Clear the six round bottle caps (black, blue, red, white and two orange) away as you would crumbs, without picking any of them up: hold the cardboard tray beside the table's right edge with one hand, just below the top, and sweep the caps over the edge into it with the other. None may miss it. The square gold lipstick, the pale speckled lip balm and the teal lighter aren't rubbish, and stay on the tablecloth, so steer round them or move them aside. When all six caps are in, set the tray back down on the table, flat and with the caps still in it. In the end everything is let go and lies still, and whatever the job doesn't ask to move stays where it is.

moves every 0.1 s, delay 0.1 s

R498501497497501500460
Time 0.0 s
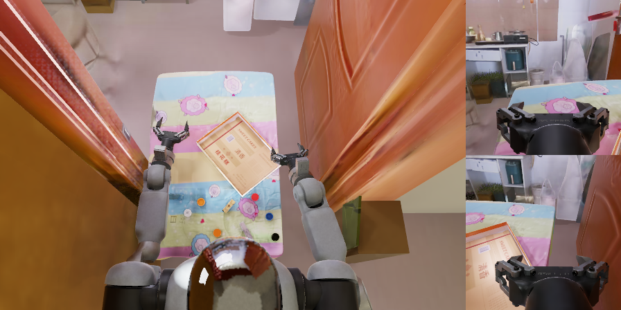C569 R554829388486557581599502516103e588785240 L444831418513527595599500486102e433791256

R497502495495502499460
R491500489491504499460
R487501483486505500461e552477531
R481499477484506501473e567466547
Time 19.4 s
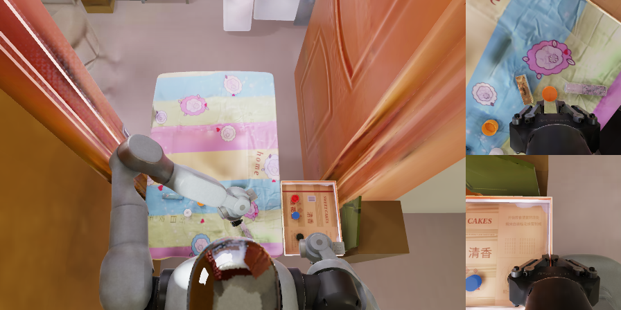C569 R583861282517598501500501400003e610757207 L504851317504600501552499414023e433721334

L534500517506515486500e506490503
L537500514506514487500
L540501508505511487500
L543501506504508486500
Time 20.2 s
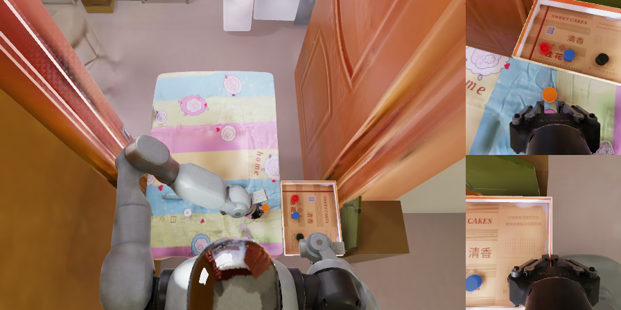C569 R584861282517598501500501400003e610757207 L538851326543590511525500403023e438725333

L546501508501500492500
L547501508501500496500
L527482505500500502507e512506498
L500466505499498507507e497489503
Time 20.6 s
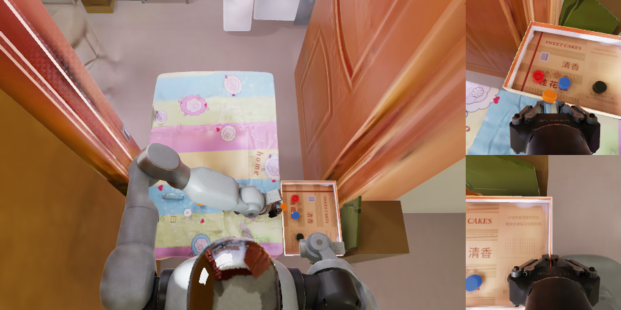C569 R584861282517598501500501400003e610757207 L553850328547588511524499403025e441731332

L468473504498497509496
L445490500497497511495
L428502500496496515500
L431500499495496515500
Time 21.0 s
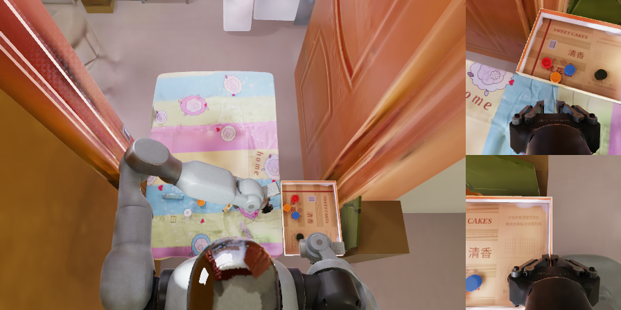C569 R584861282517598501500501400003e610757207 L534844329531595509530499405023e435724333

L432500500495496515500e486468505
L430501502495496517500e496459506
L431500504495497517500
L431501503495497517500
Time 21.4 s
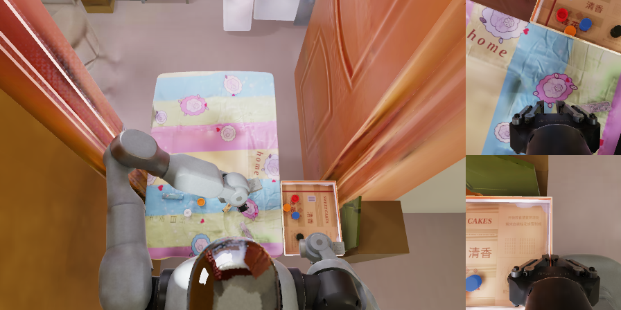C569 R584861282517598501500501400003e610757207 L506844328508600502536498407023e431711334

L430502503495496516500e514456502
L430501503495497514500e514460500
L433501504496497512500
L436502503497496510500
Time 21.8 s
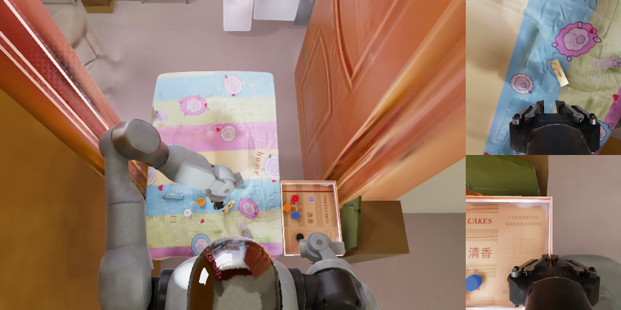C569 R584861282517598501500501400003e610757207 L478844328489599494541499409023e434697335

L453502500497497506500
L467500500498498504500e506485499
L485499500e511488500
L494499501
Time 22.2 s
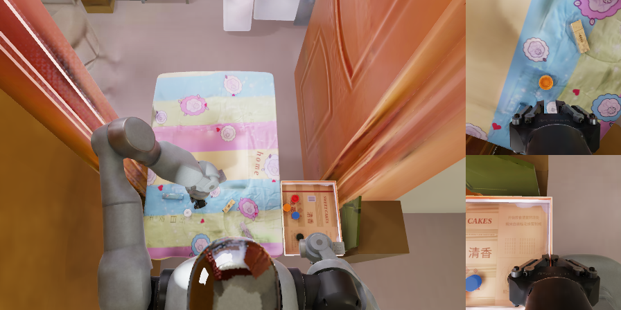C569 R584861282517598501500501400003e610757207 L464844328483598490544499410023e433692334

hold
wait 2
R500500502 L501508500
R501500505 L502515500501500499500
R501500512 L503517502501500498500
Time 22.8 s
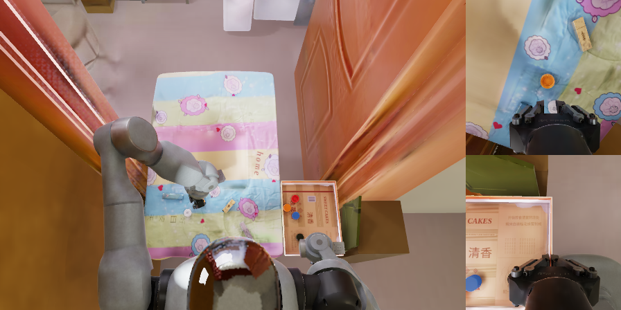C569 R584861283517598501500501400003e610757208 L465847328483598491544499410023e434693335

R500500516 L504514505501500497500e507507501
R500500514 L511508511502500495500e506502501
R500500510 L515503514503500495500
R500500505 L523501517504501494500
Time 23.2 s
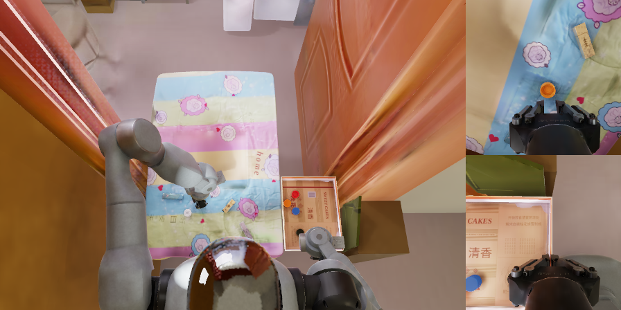C569 R584861288518598501500501400003e610759210 L468851331489599493544499410023e436695335

R499500502 L529501519504503492500
L531501518503505491500
L530501518503506491500
L533500519504509490500
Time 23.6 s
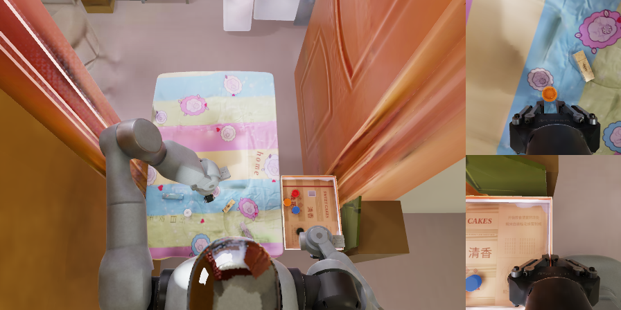C569 R584861288518598501500501400003e610760211 L480851338501600499537499407023e436696335

L535500518504511490500e495510500
L539500514503512489500e494514501
L543501511502511489500
L545501509502509489500
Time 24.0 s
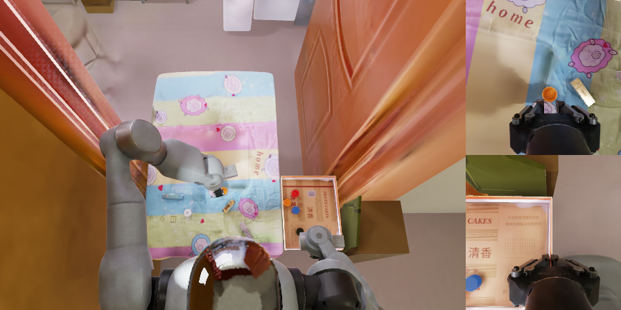C569 R584861288517598501500501400003e610760211 L495851344516599502521499402023e435700335

L546500508502508488500e494522500
L544501507502506488500e488527499
L544501508501503488500
L546500506501503488500
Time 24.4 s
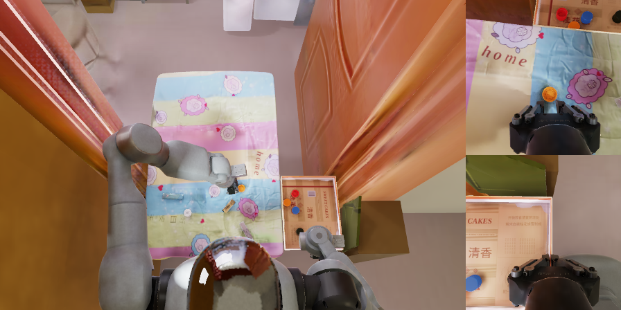C569 R584861288517598501500501400003e610760211 L514851347533594502511499401023e434709335

L546500506501503488500e495530497
L545501503500502490500e495535496
L544501502500500492500
L546499503501501493500
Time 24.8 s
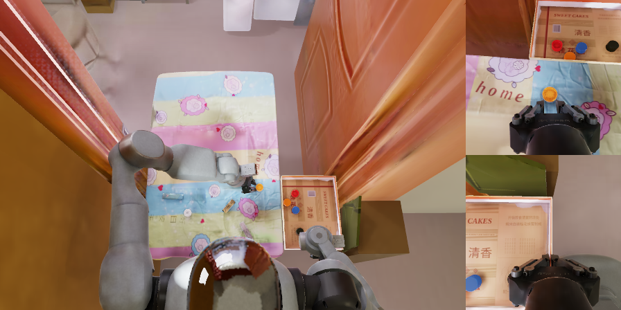C569 R584861288517598501500501400003e610760211 L532852348546589502507499400023e436719334

L547500501501501493500e513529494
L546501503500500495500e512534492
L547501501499499495500
L526481501500498499507
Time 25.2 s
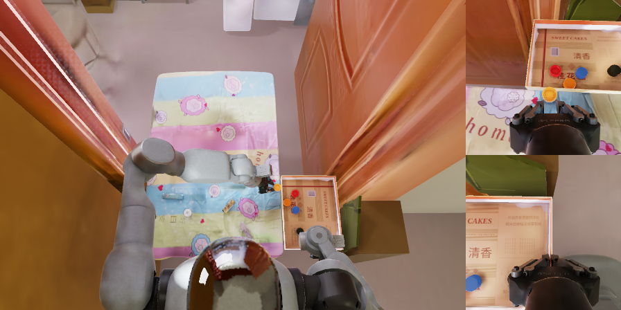C569 R584861288517598501500501400003e610760211 L552851348553585501505499400023e440727333

L500465499501497503507
L466473493500495509496e469484504
L443491481499493513494e463490500
L431502475497492517500
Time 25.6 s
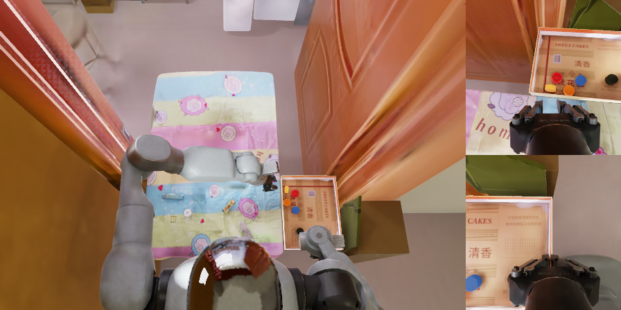C569 R584861288517598501500501400003e610760211 L540844346542591506514500401024e436722334

L434499474497494518500
L435499478497493518500
L432500479496493518500e506454507
L431500482497494518500e512452505
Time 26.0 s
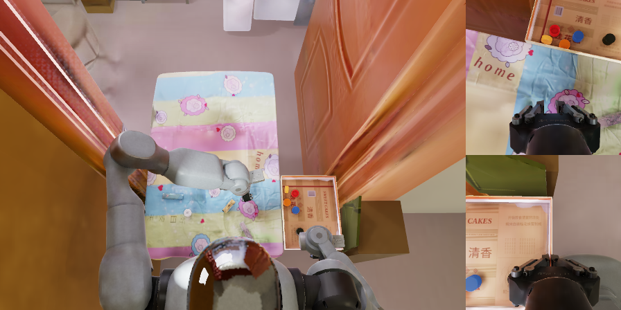C569 R584861288517598501500501400003e610760211 L513844335517599502525498403023e431713334

L430501484497493518500
L430502482495493518500
L430502482495493518500e518468500
L430501484495493516500e515473499
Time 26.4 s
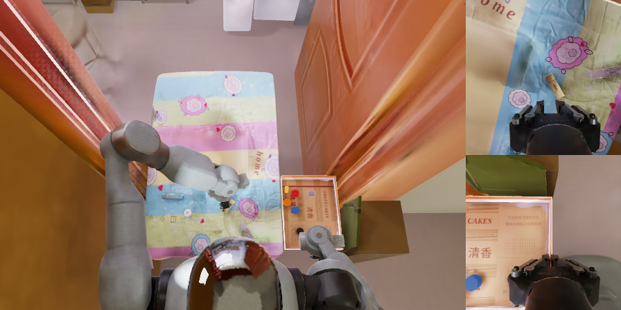C569 R584861288517598501500501400003e610760211 L485844327492600495536498407023e434699335

L430501484495493515500
L432501483496492512500
L436501483497493508500
L452501487497495505500e490489498
